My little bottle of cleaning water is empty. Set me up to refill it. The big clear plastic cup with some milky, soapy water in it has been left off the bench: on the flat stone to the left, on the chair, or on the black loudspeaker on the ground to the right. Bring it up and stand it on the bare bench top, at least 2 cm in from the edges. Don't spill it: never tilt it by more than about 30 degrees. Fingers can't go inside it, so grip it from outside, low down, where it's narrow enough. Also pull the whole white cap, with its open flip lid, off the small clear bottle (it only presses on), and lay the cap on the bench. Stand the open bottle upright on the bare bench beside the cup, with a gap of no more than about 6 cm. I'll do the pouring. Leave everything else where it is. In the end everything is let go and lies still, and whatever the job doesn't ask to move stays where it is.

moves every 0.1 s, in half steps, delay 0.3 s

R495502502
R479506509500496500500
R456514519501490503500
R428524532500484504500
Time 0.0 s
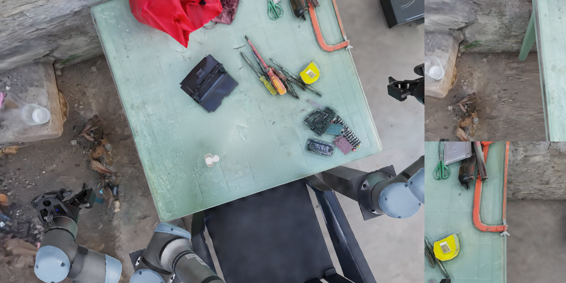C591 R626822296483587546594501533088 L396823216484589544595501532088

R396536541502476505500
R363548548503470508500
R334560551503464508500
R305574549505458510500
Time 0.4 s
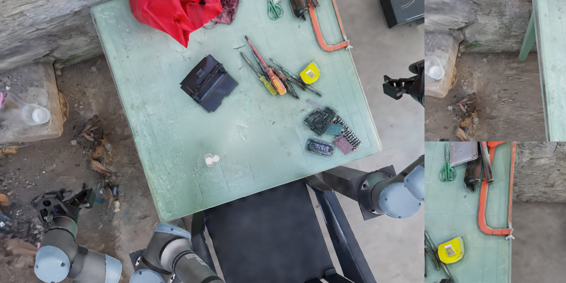C591 R622823298480587546593502536088 L396823216484589544595501532088

R282586542505452510500
R263600530506446513500
R315580518505458510500
R305590506506454511500
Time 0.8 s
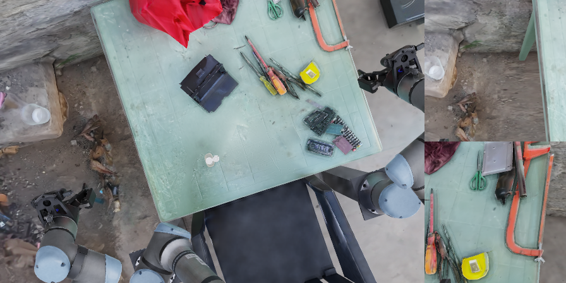C591 R603829304471585543587504549088 L396823216484589544595501532088

R296600489506452513500
R274618470508444514500
R318596470506454511500
R311608450506450513500
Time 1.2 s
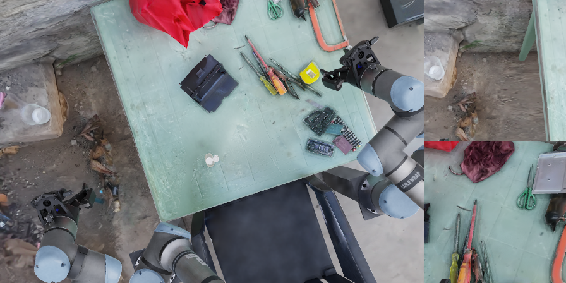C591 R578840308459583538575507566088 L396823216484589544595501532088

R308616430508446514500
R298632407509440516500
R341606419508452514500
R345614401507450516500
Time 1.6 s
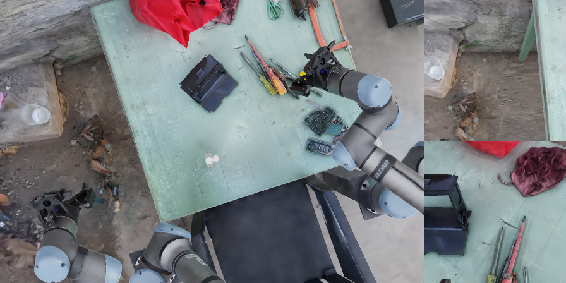C591 R554853304447579531559509580088 L396823216484589544595501532088

R352618383507448516500
R353628359508442518500
R359634338510438519500
R375634325509436521500
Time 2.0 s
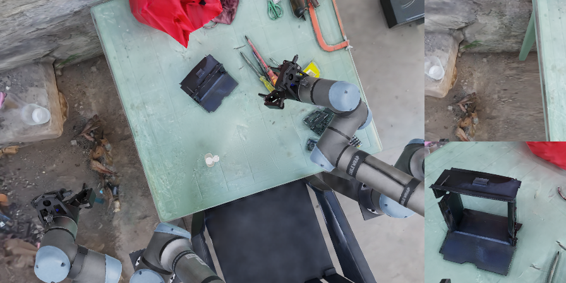C591 R532867294437575520540509591088 L396823216484589544595501532088

R397628318509438521500
R418618318509440521500
R438608323510444519500
R457596333508448518500
